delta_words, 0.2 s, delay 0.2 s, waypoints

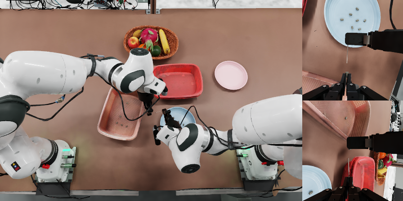R 66 913 279, -22 58 79, -16 -82 55, 4. L -13 906 271, 10 91 -40, 26 -41 -87, 5. Camera 1049, 0 94 35, 100 0 0

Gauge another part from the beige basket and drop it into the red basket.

R right 0 tipaway 0 close 4 L right 8 down 4 away 1 tipright 1 close 5
